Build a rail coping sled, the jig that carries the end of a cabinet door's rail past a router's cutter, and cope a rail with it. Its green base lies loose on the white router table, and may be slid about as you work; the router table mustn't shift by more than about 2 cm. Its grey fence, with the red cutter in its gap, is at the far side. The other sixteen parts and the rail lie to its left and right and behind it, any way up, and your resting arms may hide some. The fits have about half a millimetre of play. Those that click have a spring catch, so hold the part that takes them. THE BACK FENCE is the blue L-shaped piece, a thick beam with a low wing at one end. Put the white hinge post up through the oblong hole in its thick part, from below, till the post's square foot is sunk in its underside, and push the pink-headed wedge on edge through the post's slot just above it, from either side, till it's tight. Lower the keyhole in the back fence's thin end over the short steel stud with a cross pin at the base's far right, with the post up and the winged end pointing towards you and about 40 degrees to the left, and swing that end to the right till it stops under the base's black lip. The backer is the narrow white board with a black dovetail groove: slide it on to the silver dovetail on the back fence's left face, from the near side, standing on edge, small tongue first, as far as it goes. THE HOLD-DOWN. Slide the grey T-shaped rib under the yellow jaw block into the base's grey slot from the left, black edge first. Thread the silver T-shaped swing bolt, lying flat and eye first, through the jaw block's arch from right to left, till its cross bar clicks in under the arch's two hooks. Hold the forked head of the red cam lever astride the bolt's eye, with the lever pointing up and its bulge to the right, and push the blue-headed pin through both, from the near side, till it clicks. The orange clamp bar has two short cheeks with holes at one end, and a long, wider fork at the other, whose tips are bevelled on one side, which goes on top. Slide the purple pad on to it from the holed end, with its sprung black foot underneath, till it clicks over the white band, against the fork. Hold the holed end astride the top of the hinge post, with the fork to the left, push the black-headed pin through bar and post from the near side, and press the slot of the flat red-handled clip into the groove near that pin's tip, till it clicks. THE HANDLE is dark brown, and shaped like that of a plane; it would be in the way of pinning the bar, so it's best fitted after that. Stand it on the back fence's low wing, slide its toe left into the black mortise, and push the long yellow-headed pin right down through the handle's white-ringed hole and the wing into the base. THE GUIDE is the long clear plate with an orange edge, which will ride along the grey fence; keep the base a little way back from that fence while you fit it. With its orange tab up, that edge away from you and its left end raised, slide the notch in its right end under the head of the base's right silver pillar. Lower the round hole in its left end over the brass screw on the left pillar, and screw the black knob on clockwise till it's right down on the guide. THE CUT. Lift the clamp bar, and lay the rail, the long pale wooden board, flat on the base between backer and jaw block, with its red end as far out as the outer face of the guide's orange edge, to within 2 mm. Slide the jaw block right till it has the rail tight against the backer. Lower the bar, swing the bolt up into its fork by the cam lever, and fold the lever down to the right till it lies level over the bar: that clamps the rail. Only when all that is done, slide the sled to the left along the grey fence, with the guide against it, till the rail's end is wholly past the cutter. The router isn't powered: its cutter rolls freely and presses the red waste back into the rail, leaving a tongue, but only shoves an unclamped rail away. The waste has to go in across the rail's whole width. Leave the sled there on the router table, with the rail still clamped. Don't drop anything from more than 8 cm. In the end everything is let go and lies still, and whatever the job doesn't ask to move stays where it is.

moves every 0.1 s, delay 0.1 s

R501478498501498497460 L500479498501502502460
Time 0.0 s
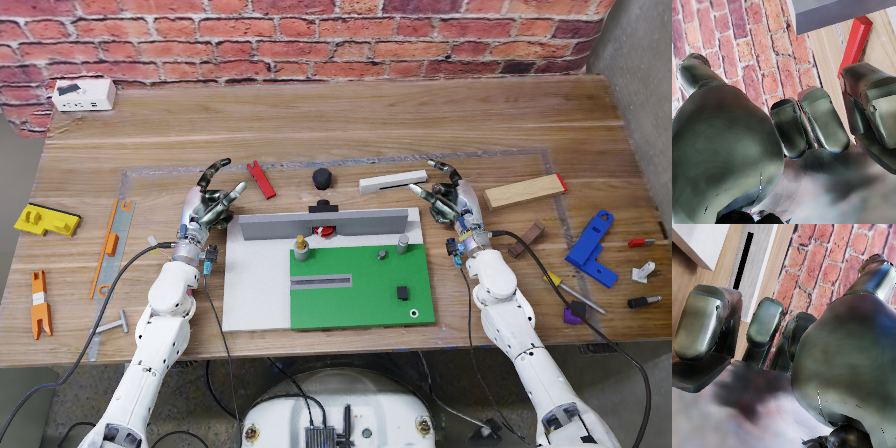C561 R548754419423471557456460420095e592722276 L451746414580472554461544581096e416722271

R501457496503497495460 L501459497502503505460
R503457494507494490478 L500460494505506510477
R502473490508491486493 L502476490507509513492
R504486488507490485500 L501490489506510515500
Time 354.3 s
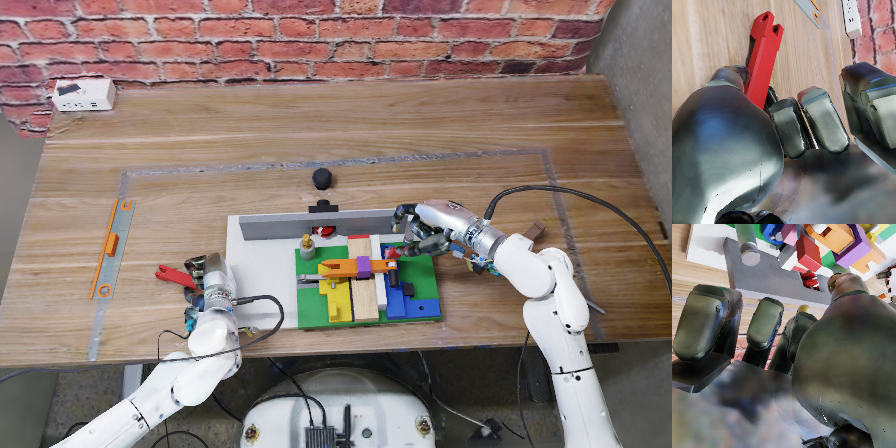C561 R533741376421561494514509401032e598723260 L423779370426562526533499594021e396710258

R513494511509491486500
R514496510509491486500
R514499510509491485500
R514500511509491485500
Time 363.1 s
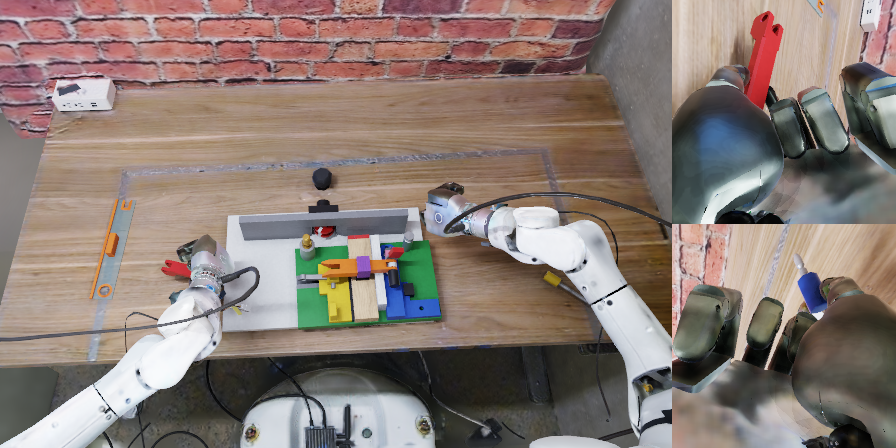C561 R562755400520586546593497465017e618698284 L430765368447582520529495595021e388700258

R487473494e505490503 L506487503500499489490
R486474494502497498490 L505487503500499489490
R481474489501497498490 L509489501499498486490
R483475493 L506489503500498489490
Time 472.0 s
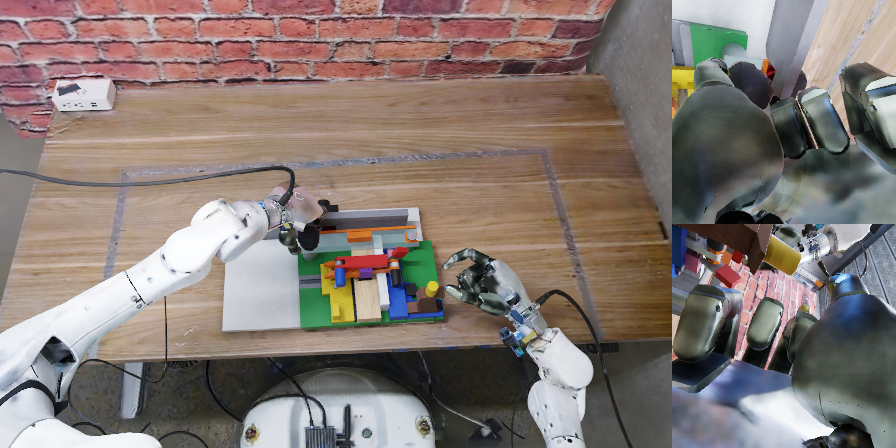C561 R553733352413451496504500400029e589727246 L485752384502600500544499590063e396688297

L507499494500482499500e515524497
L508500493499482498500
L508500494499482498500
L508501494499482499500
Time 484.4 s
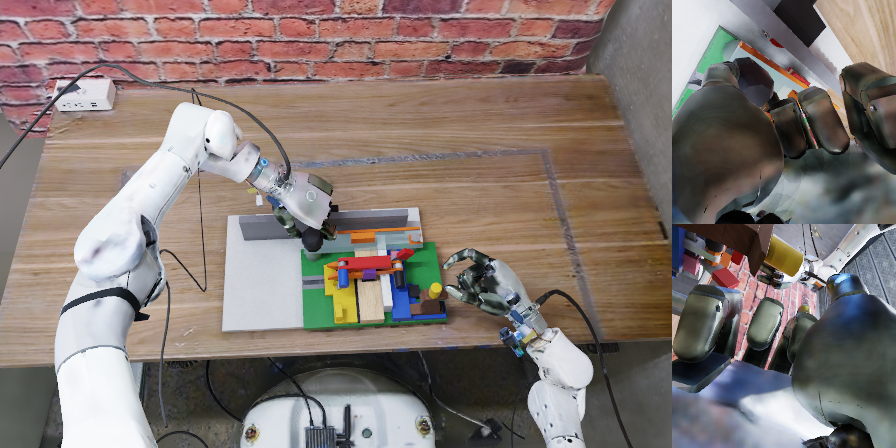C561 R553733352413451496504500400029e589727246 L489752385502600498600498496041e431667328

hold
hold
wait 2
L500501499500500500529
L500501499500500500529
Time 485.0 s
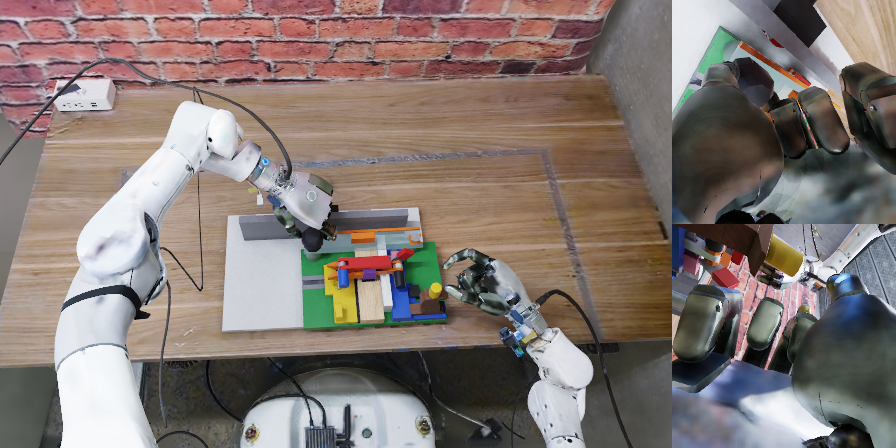C561 R553733352413451496504500400029e589727246 L489752385501600498600499495041e432666328

L500501499500500500522
hold
hold
hold
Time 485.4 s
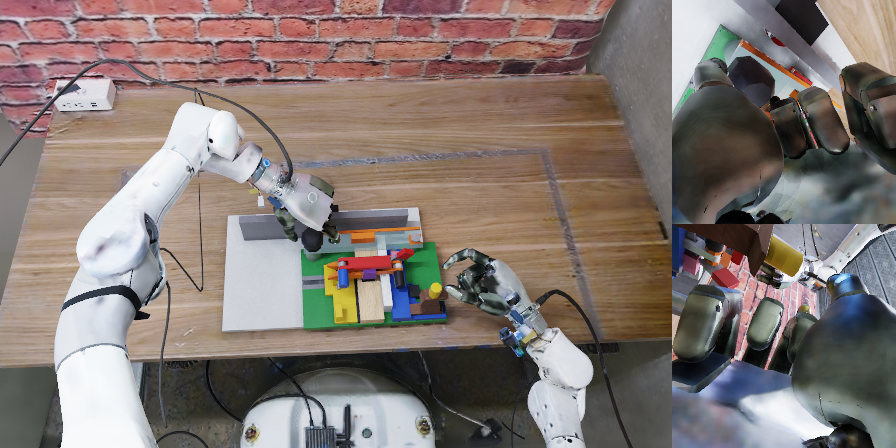C561 R553733352413451496504500400029e589727246 L489753384501600497600499495063e430667328

hold
L500500500500492500500
L499501498500484500500
L497501496500481499500
L497502495500480499500
L497502497500479499500e456520473
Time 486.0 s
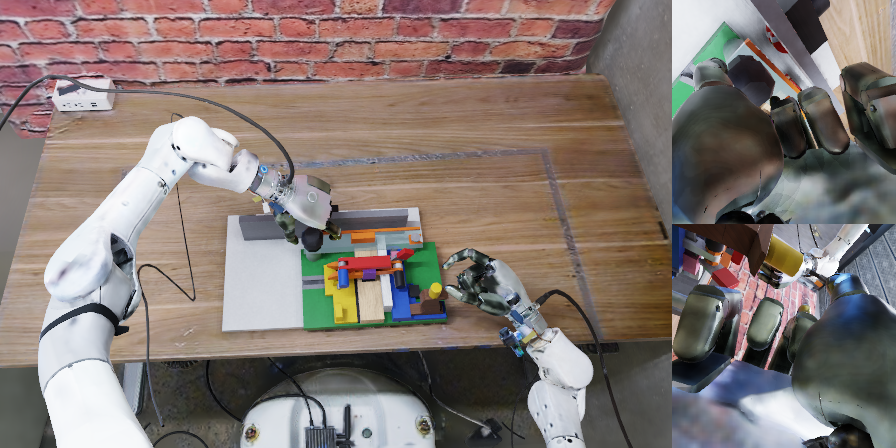C561 R553733352413451496504500400029e589727246 L490752384501600498599499516063e419673322

L496504496500480500500e461514473
L495505495500481501500
L498505493500482500500
L500503495500482500500
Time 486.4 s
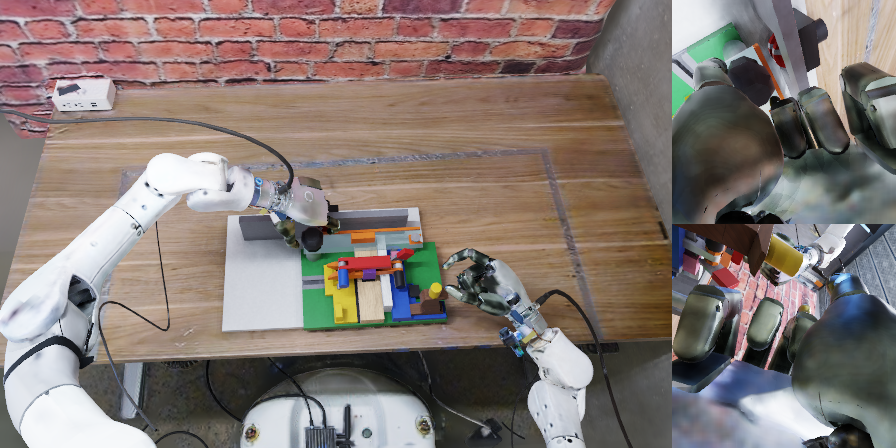C561 R553733352413451496504500400029e589727246 L488753384502600499589499545063e405680311

L501502495499481500500
L501501495499481499500
L501501495500482499500
L501501495500481500500
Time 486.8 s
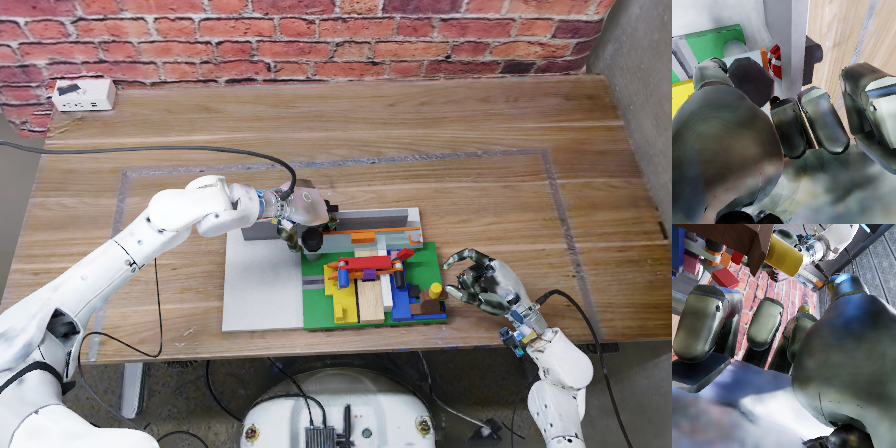C561 R553733352413451496504500400029e589727246 L488753384503600499573499568063e398684303

L502501494500481500500
L503501494500482499500
L503501495499482499500
L502501495499481500500
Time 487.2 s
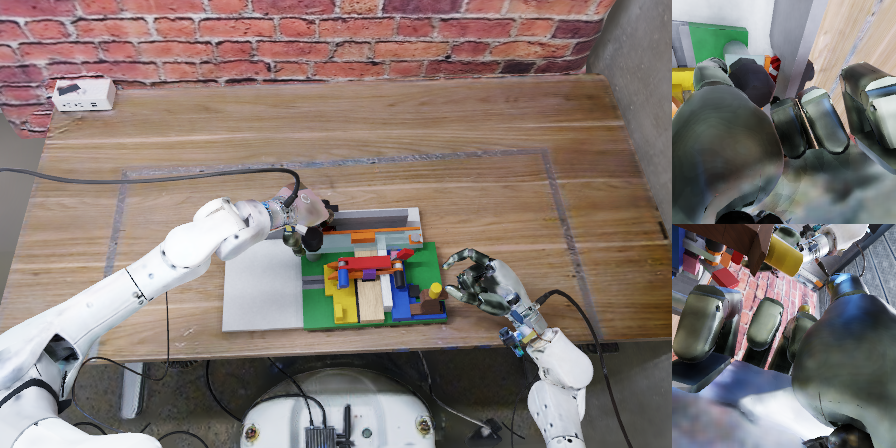C561 R553733352413451496504500400029e589727246 L488753383503600500552499586063e397689297

L505500495500481499500e512522495
L507500494500482499500e516524496
L507501494499482499500
L507501495499481498500
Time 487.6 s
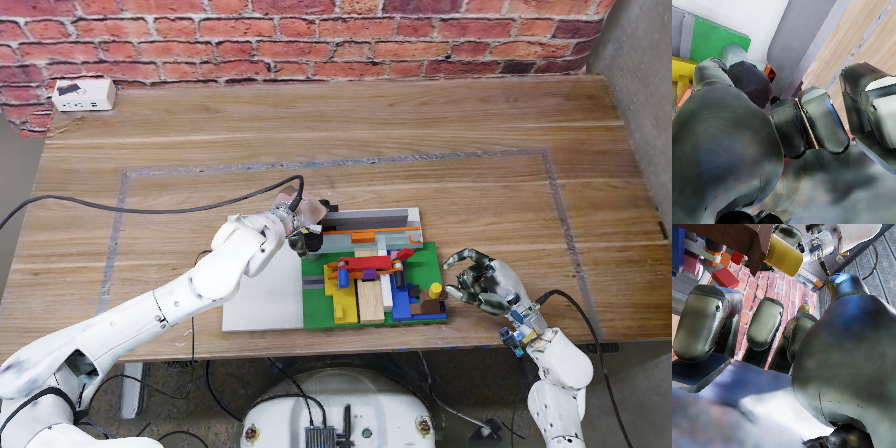C561 R553733352413451496504500400029e589727246 L487753383501600501525499597063e401696296

L507502495499481498500
L507503494499490499460
L506502495499498499460
L501501499500500500463
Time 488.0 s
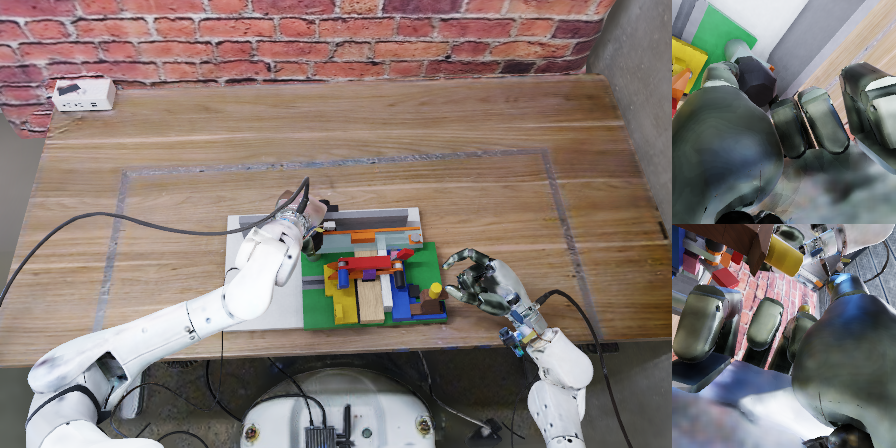C561 R553733352413451496504500400029e589727246 L488753382503600501506499600041e408702298

L501501500500500500463
L501501500500500500463
L501501499
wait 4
L500500500500508500490
L500500500500516500490
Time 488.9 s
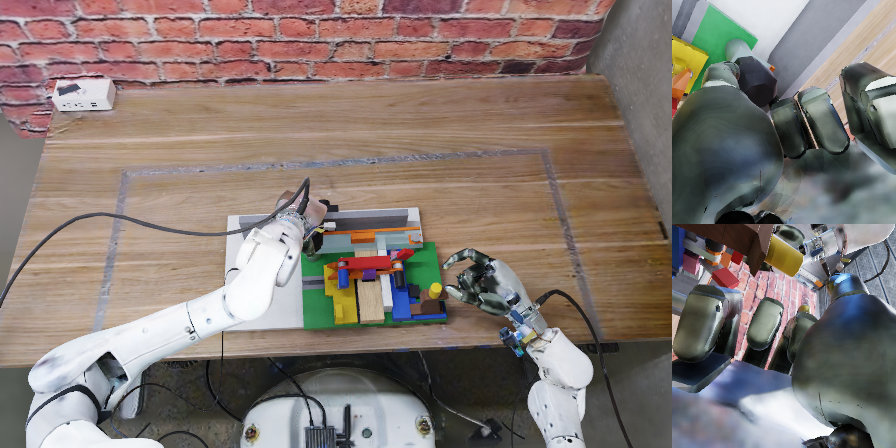C561 R553733352413451496504500400029e589727246 L489753382503600501508498600040e407701297

L498500500500520500490
L498500500500520500490
L500500500500500500490
L500500500500500500490
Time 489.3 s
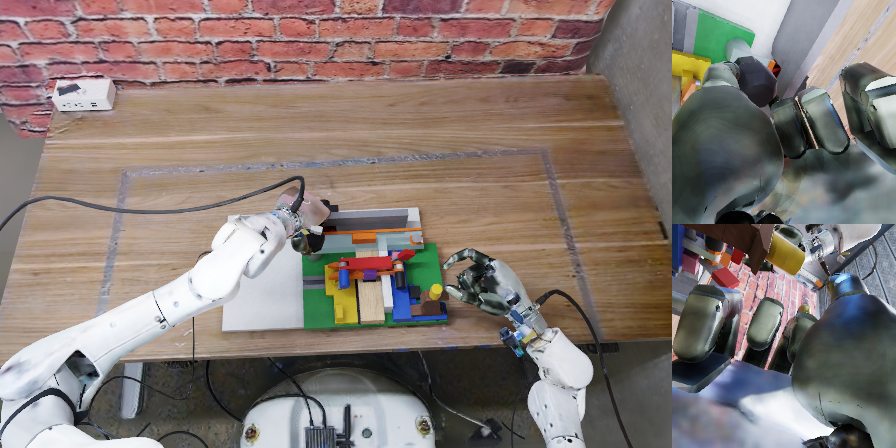C561 R553733352413451496504500400029e589727246 L489753382503600501529498596040e400696295

L503501499500504499490
L499500500500503500490
hold
hold
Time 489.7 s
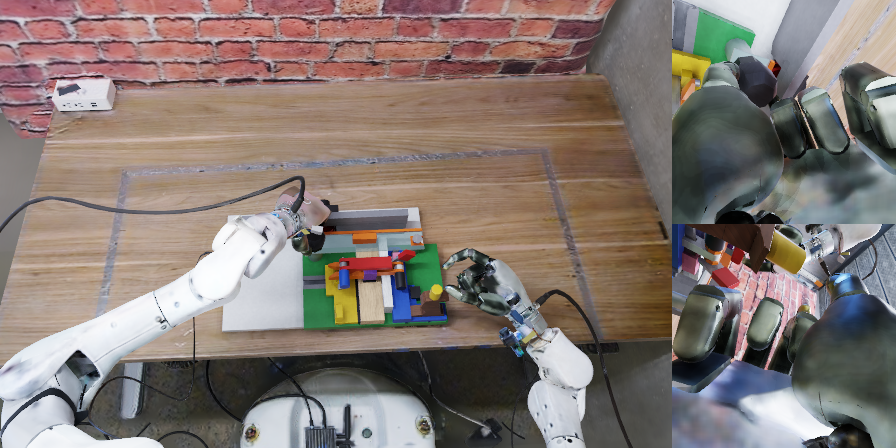C561 R553733352413451496504500400029e589727246 L489753382504600501530498595040e400696295

L499500499500501500529
L499500499500501500529
L499500499500500500522
L500499500500500500505
hold
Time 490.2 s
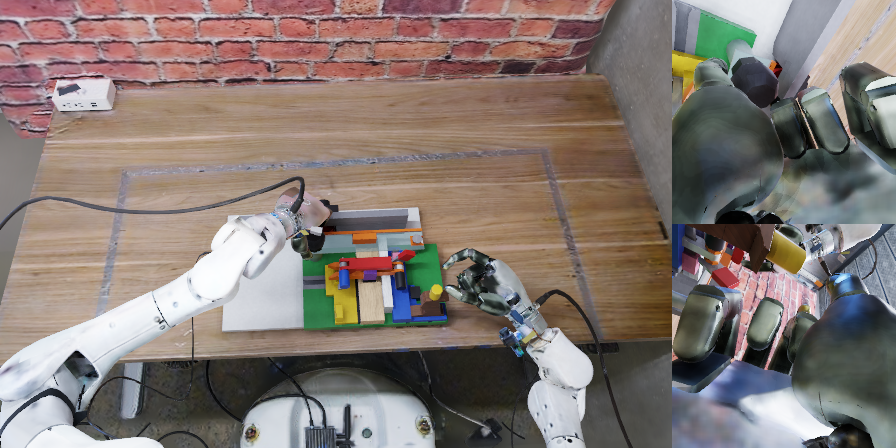C561 R553733352413451496504500400029e589727246 L489753382504600501531498595062e400696295

hold
hold
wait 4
L500500501500500500460
L500500501500500500460
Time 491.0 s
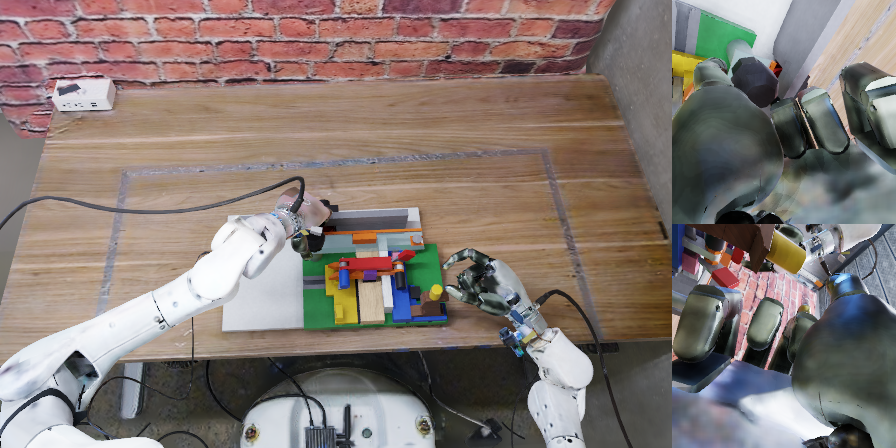C561 R553733352413451496504500400029e589727246 L489753382504600501531498595052e400696295

L499500500500499500463
L500500500500500500463
L500500500500500500463
hold
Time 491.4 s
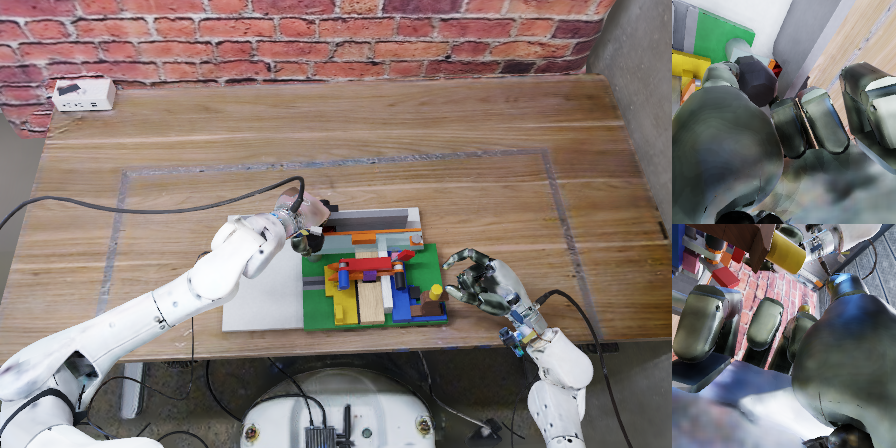C561 R553733352413451496504500400029e589727246 L489753382504600501531498595040e400696295

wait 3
L500500500500496500490
L500499500500492500490
L500500500500500500490
L500500500500500500490
hold
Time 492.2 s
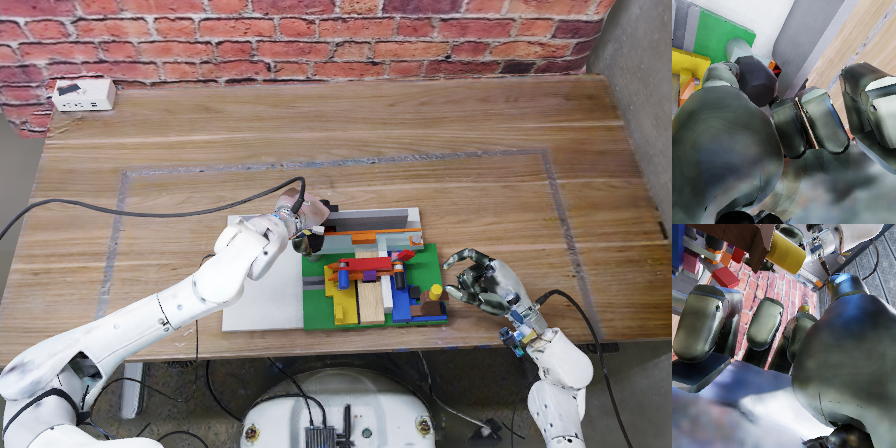C561 R553733352413451496504500400029e589727246 L489753382504600501527498596040e401697295

hold
hold
hold
L500501500500503500490
L500501500500506500490
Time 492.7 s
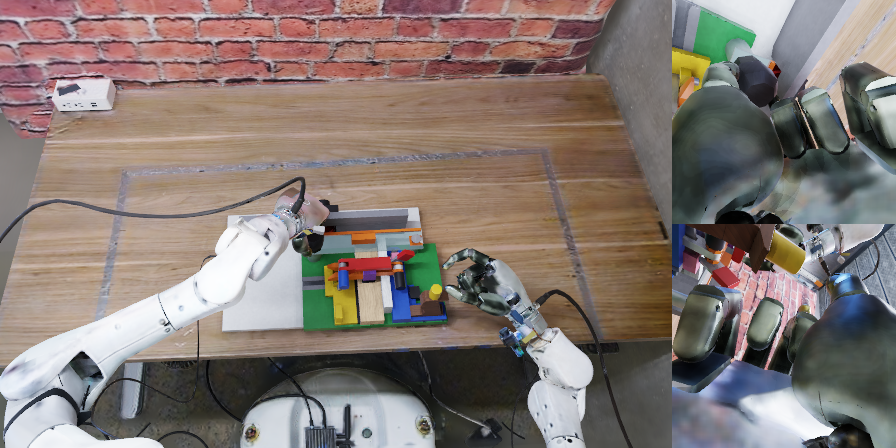C561 R553733352413451496504500400029e589727246 L489753382504600501527498596040e401697295

L500501501500507500490
L500500500500500500490
L500500500500500500490
hold
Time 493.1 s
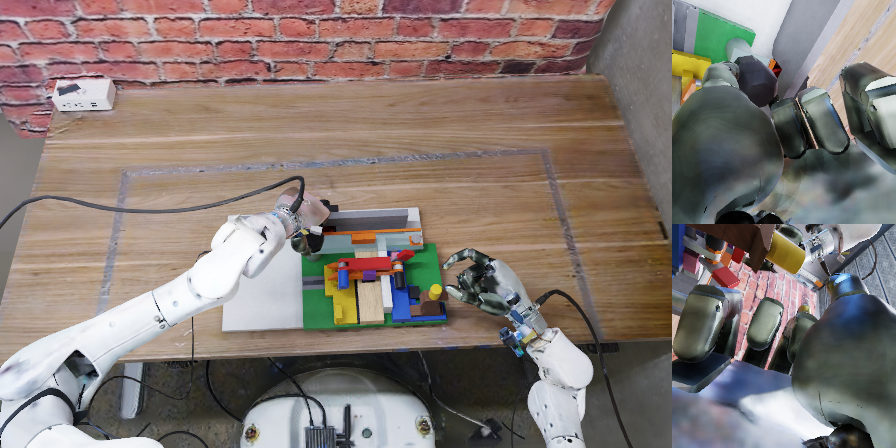C561 R553733352413451496504500400030e589727246 L489753382504600500531498595040e400696295

hold
hold
hold
L500500500500501500529
L500500500500500500529
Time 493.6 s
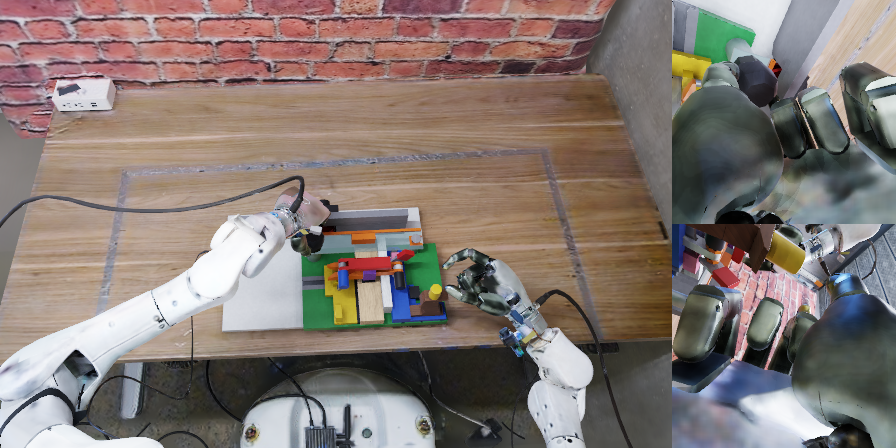C561 R553733352413451496504500400030e589727246 L489753382504600500532498595041e400696295

L500500500500500500522
hold
hold
hold
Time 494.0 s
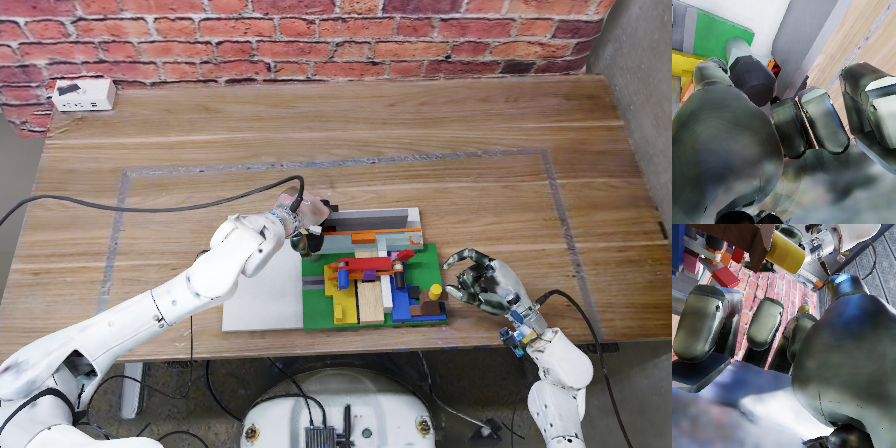C561 R553733352413451496504500400030e589727246 L489753382504600501532498595063e400695295

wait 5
L500493499
L500485500
L500479502
L499478503
L499479502
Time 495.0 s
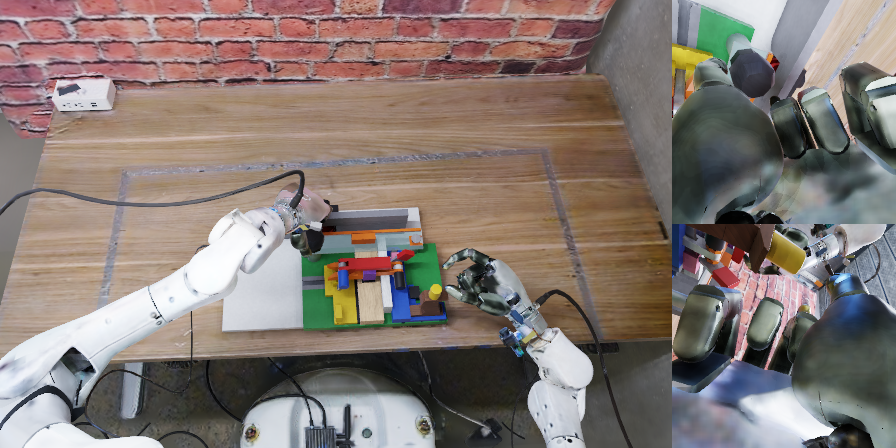C561 R553733352413451496504500400030e589727246 L489748381504600500532499595063e399694296

L499479503
L484484503
L469489502
L465493503
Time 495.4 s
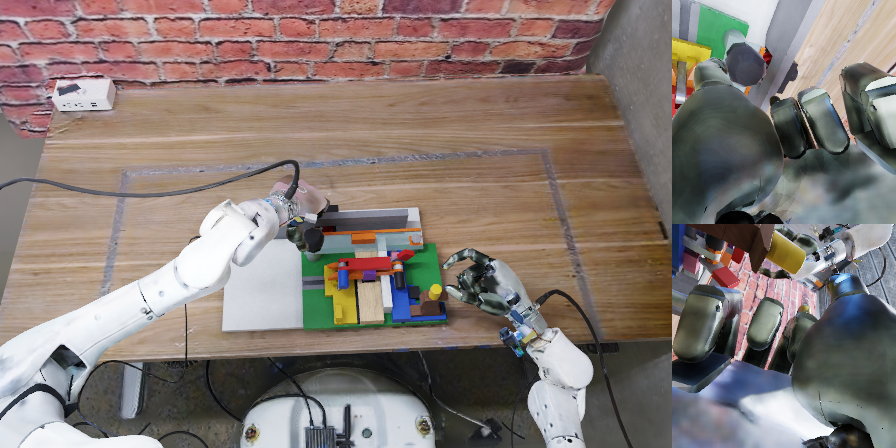C561 R553733352413451496504500400030e589727246 L486742381504600500533499595063e396690296

L466494502
L464493501
L465494501
L465494501
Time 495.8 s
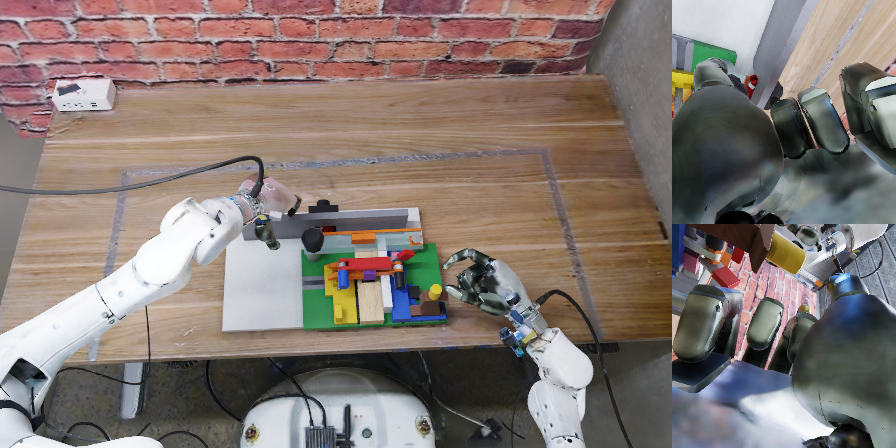C561 R553733352413451496504500400030e589727246 L472739381504600500532499595063e388683288

L464494500
L464494502e487488480
L463494502e489489480
L463495501
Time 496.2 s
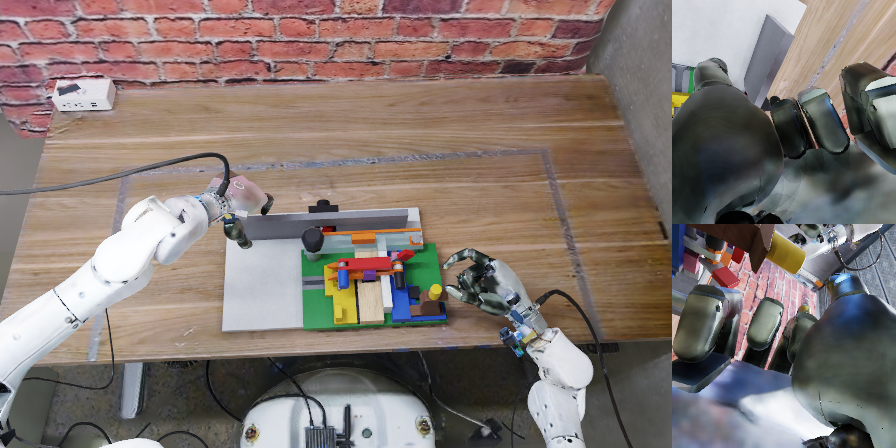C561 R553733352413451496504500400030e589727246 L460737380504600500533498594063e382677281

L464495502
L463495502
L464495501
L465496502
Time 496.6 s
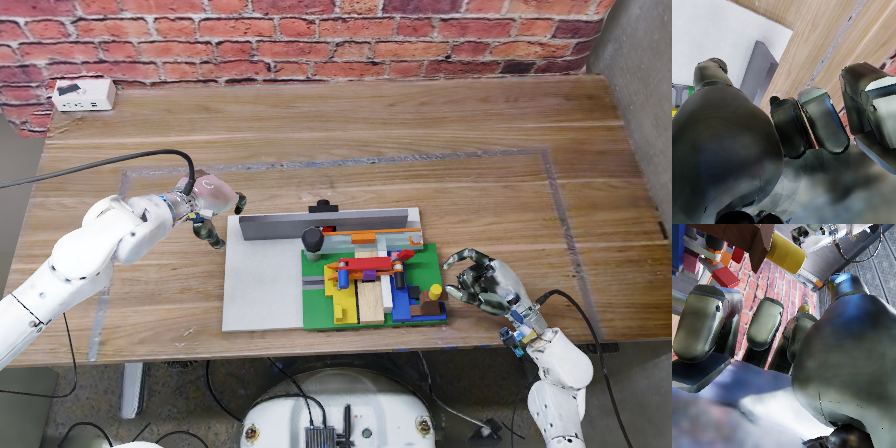C561 R553733352413451496504500400030e589727246 L447734380505600500533498594063e379670274

L478498501e498496491
L482498501e499500492
L484498500
L483498501
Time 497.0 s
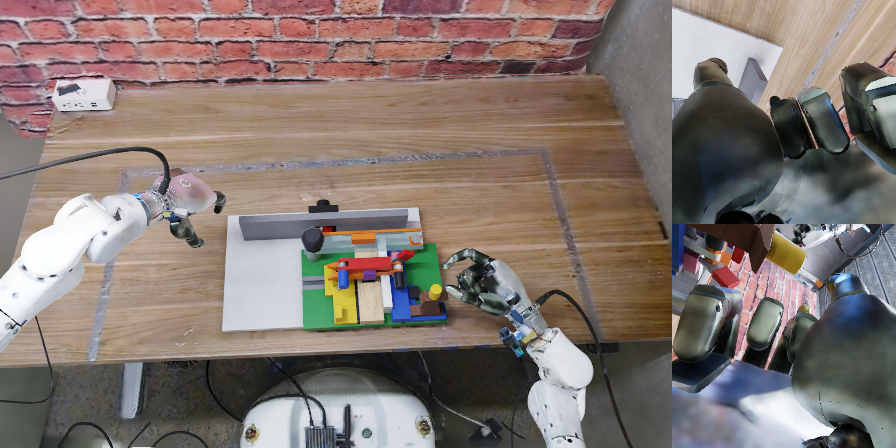C561 R553733352413451496504500400030e589727246 L438733379504600500532498595063e377666270

L485498501
L488499500
L489499501
L490499501e500505496
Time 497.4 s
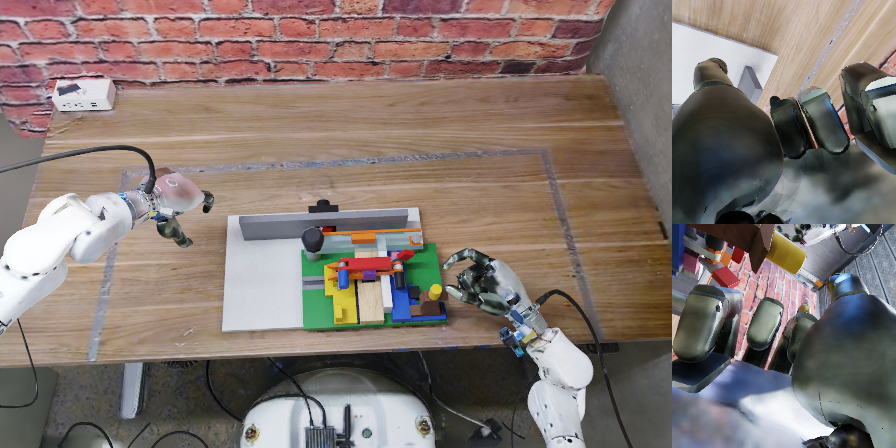C561 R553733352413451496504500400030e589727246 L433732379504600500532498595063e377664268

L491499501e500507496
L492500500
L493501500
L496500500
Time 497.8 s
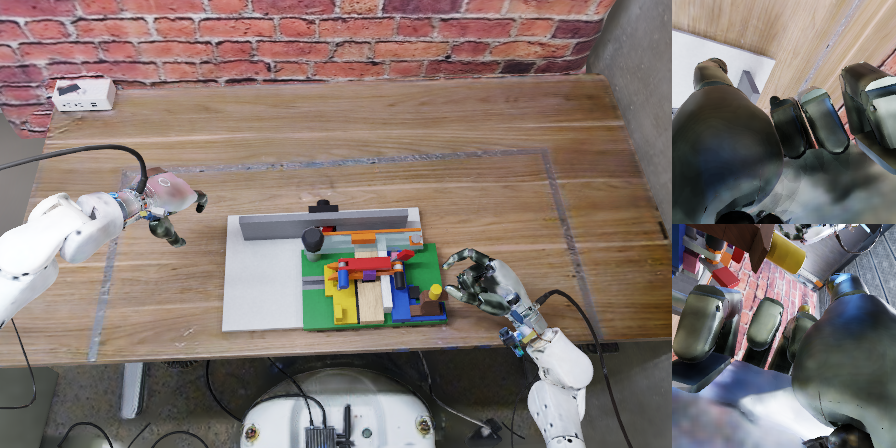C561 R553733352413451496504500400030e589727246 L430732379504600500532498595063e377665267

Le500505499
Le501505499
hold
hold
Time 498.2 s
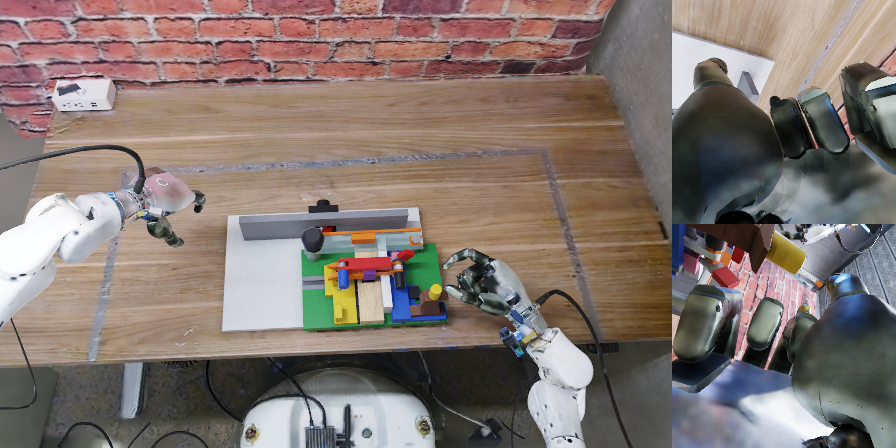C561 R553733352413451496504500400030e589727246 L430732379504600500532498595063e377665267

hold
hold
hold
hold
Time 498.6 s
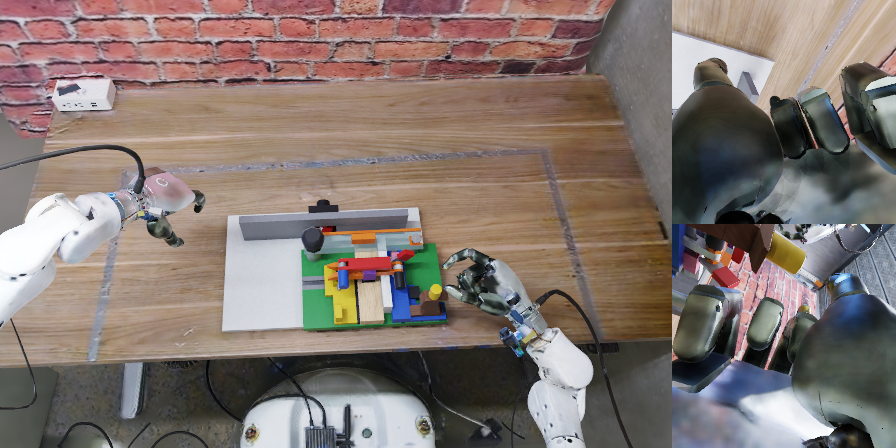C561 R553733352413451496504500400030e589727246 L429732379504600501532498595063e377665267

hold
hold
R512506501499501493507
R523512503498501485507
R532513504497502482500
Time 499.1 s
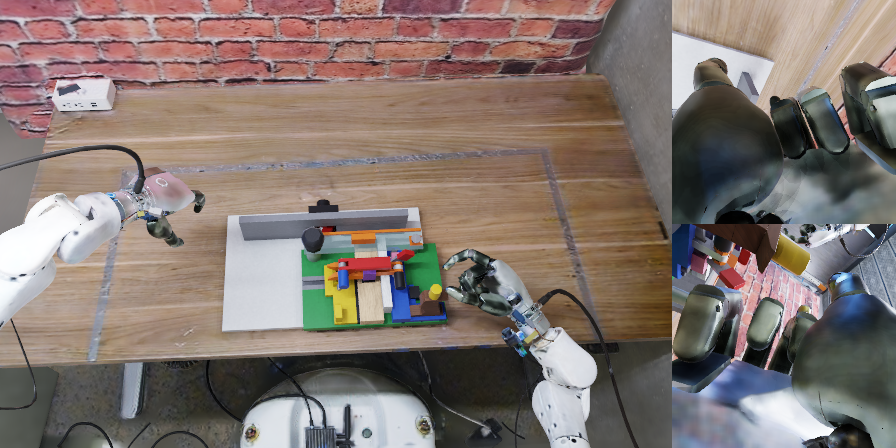C561 R555735352410457496504499400033e591726245 L429732379504600501532498595063e377665267

R531513504497502482500
R525516502498501482500
R521517502499501482500
R513521499500501482500
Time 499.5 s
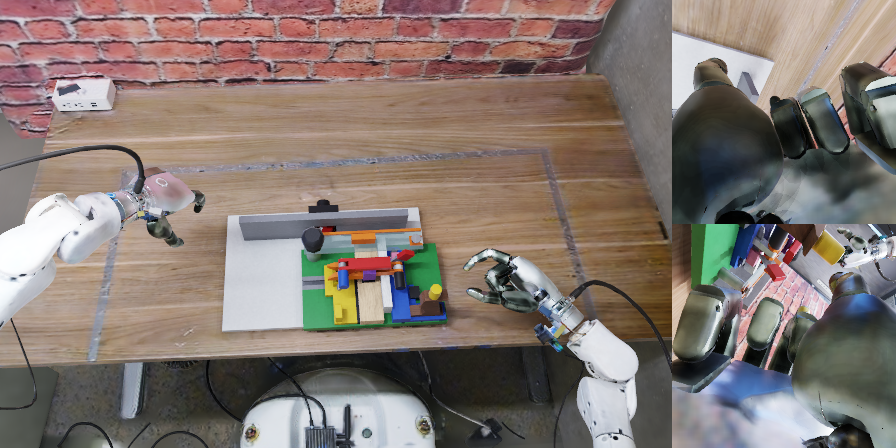C561 R565742354402482499502496400035e600721245 L429732379504600501532498595063e377665267

R507525497500500482500
R498526494501498484500
R494523494502498487500
R492520495502499489500
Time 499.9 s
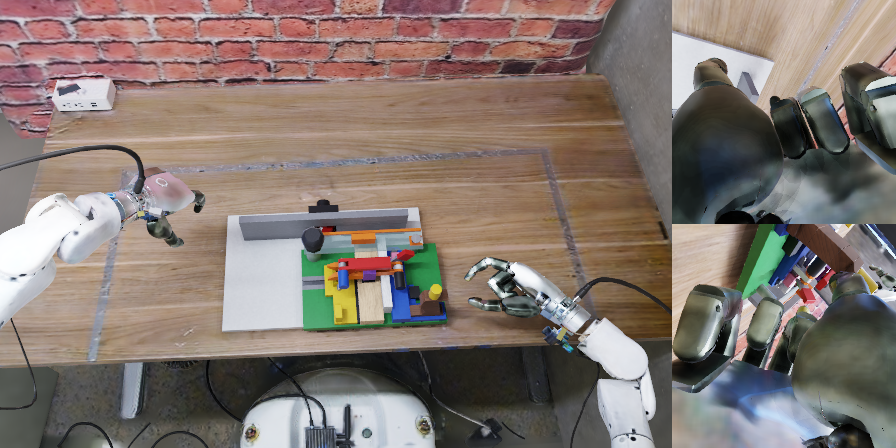C561 R567752353400506498502497400035e604719244 L429732379504600501532498595063e377665267

R495510497501499494500
R496507497501499496500
R495509497501499495500
R495510497501500495500
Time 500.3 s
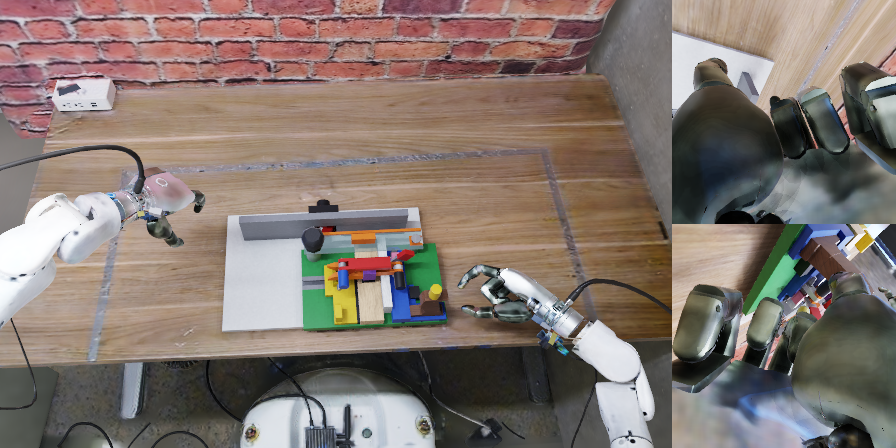C561 R565758351401516497503499400035e604719243 L429732379504600501532498595063e377665267

R496508498501500496500
R497506498501500497500
R497505499501499497500
R497506498500499497500
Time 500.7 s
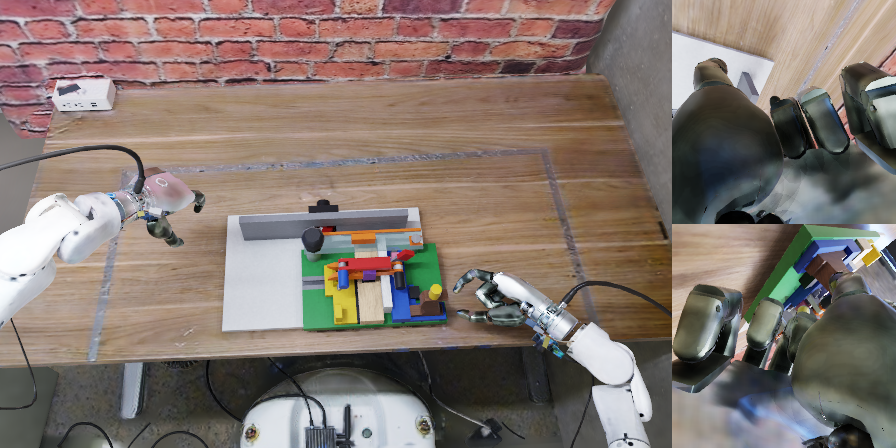C561 R563761350403522496504500400035e603719242 L429732379504600501532498595063e377665267

R497506499500500497500
R497504499
R499502499
hold
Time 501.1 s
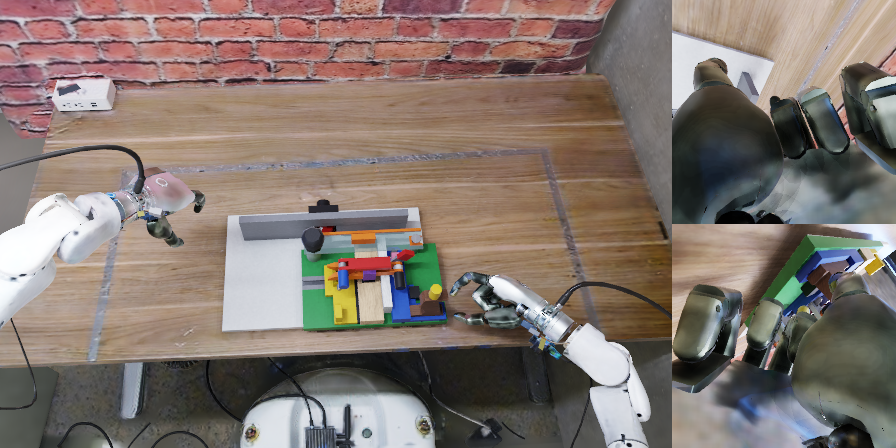C561 R562763350403525496504500400035e603719241 L429732379504600501532498595063e377665267

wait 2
R490502500501500499500
R482504500
R479504499
R483504499
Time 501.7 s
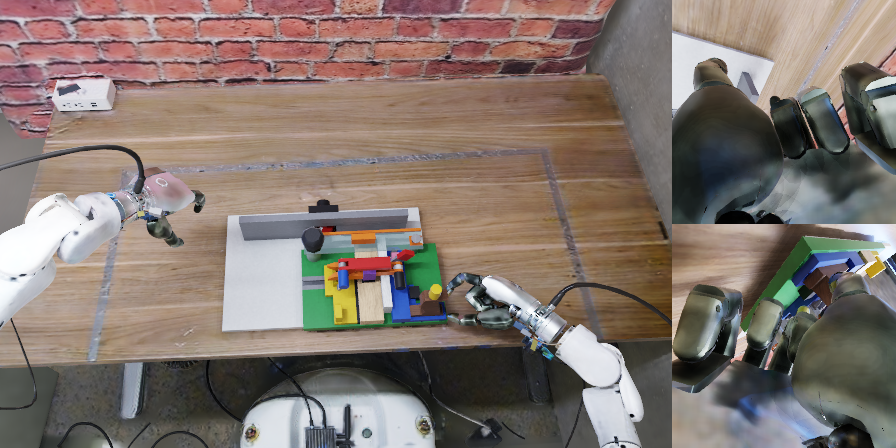C561 R558764350404526497504501400035e601720240 L429732379504600501532498595063e377665267

R487503499
R489502499
R491502499
R492502499
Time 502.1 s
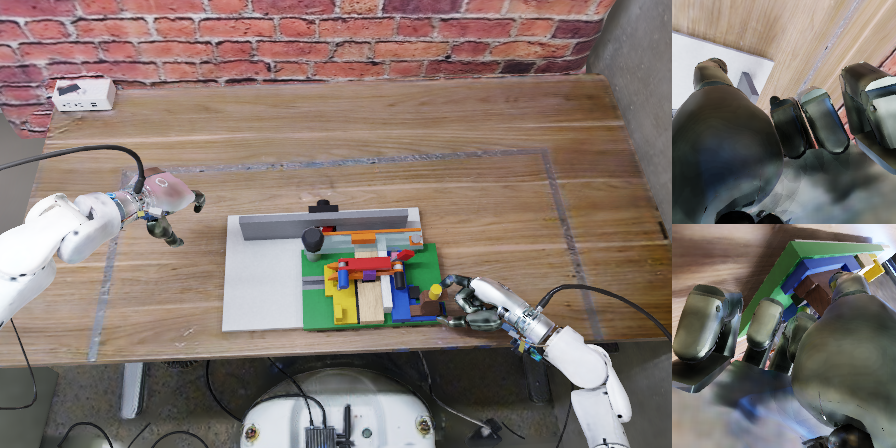C561 R553765350404526497504501400035e599721239 L429732379504600501532498595063e377665267

R492502499
R491502499
R492502500
R495501500500499500464
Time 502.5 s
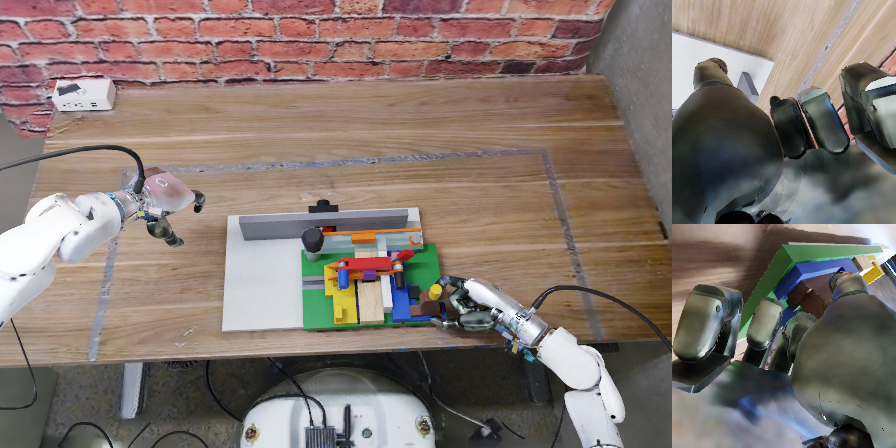C561 R550766349404526496504501400035e598721239 L429732379504600501532498595063e377665267

R498500500500499500464
R499500500500500500485
R499500500500500500485
R500499500500500500485
R500499500
R499500500
R499500500
R500500500
R497500502
R495500504
R494500504
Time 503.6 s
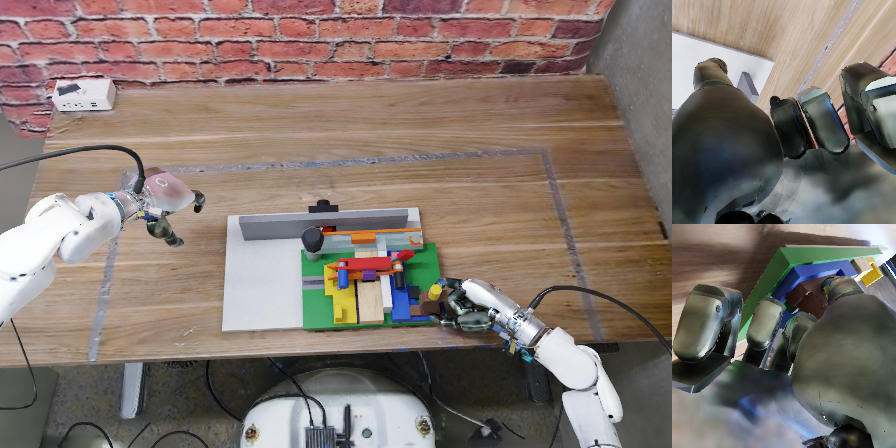C561 R549767349404526496504500400019e598722239 L429732379504600501532498595063e377665267

R494500504
R493500505
R493499504
R493499504
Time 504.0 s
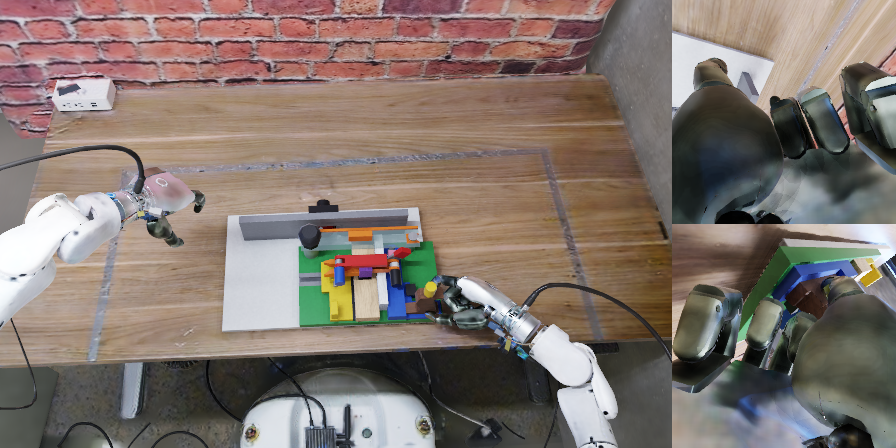C561 R547767351404526496504500400019e597722239 L429732379504600501532498595063e377665267

R493500504
R493500504
R493500504
R492500505
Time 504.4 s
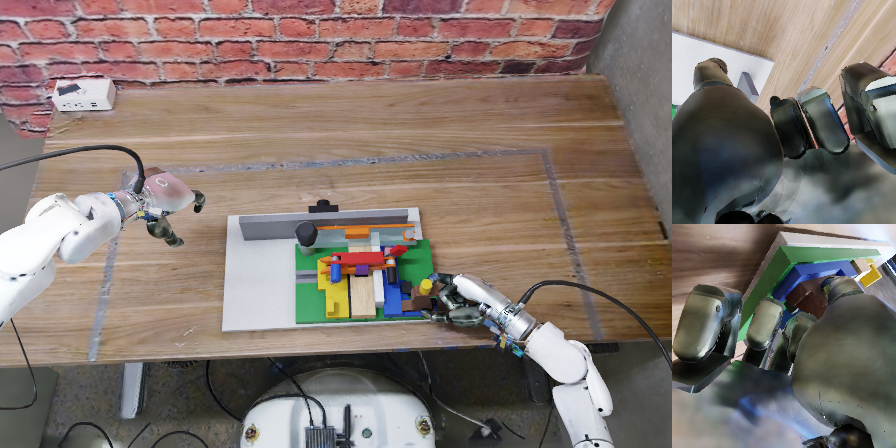C561 R546767352404526496504500400019e596723240 L429732379504600501532498595063e377665267

R493499504
R493499504
R492500504
R493500504
